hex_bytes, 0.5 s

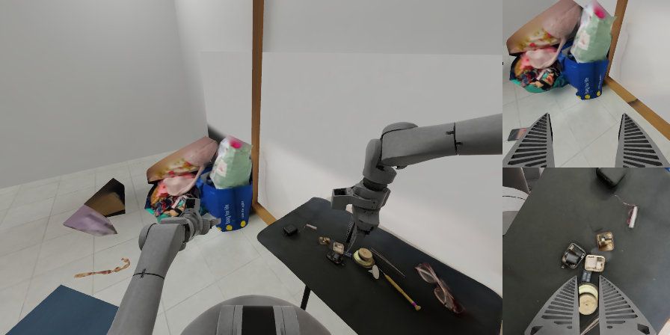R 333 552 456, -1 100 0, 27 0 96, 34. L -195 633 643, 3 63 77, 100 -4 -1, 119. Base. Camera 602, 0 50 87, 100 -1 0

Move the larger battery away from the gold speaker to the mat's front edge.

7E87F88727F27EFA58B7B80080080080080080001E800800800
